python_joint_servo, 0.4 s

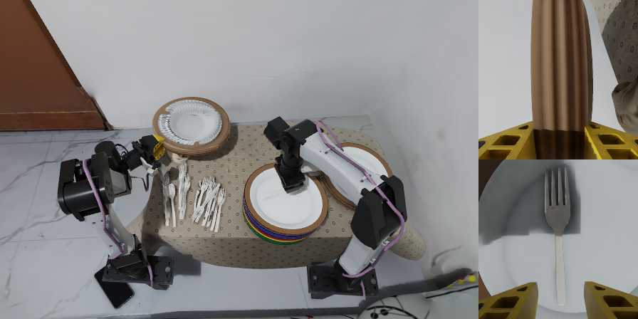R joints 37 100 88 -79 1 106, 253 -124 156, -1 -3 -100, -93 -36 2, 33. L joints 20 104 30 63 66 99, 381 288 138, 69 -72 -8, -7 4 -100, 29. Camera -159 19 965, 51 1 -86, 5 -100 2
right.servo_j([0.644, 1.751, 1.536, -1.381, 0.018, 1.844])
right.gripper.move(0.033)
left.servo_j([0.344, 1.819, 0.529, 1.094, 1.145, 1.731])
left.gripper.move(0.029)

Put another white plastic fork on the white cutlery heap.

right.servo_j([0.642, 1.758, 1.435, -1.280, 0.018, 1.838])
right.gripper.move(0.034)
left.gripper.move(0.000)
